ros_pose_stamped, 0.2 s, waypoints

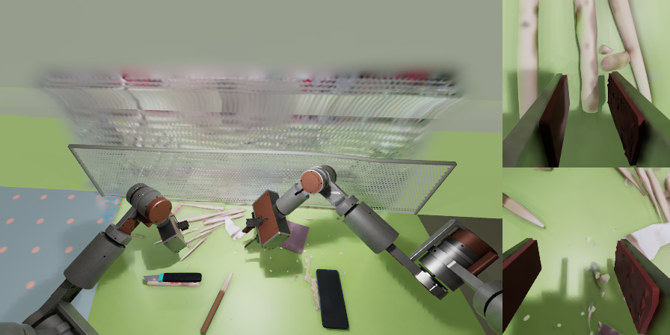R 445 16 112, -9 57 -82, 99 17 1, 48. L 479 255 29, 8 -14 -99, -85 -53 0, 25. Base. Camera 61 -1 814, 71 1 -71, 0 -100 -1
right_pose: {position: {x: 0.4455, y: 0.0159, z: 0.1118}, orientation: {x: -0.613, y: -0.730, z: -0.200, w: 0.228}}
right_gripper: {position: 0.0477}
left_pose: {position: {x: 0.4787, y: 0.2550, z: 0.0286}, orientation: {x: 0.871, y: -0.485, z: 0.072, w: 0.043}}
left_gripper: {position: 0.0245}
base: {forward: 0.0000, left: 0.0000, turn_left: 0.000}

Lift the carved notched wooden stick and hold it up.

right_pose: {position: {x: 0.4455, y: 0.0160, z: 0.1118}, orientation: {x: -0.614, y: -0.729, z: -0.200, w: 0.228}}
right_gripper: {position: 0.0475}
left_pose: {position: {x: 0.4794, y: 0.2551, z: 0.0260}, orientation: {x: 0.871, y: -0.483, z: 0.076, w: 0.041}}
left_gripper: {position: 0.0249}
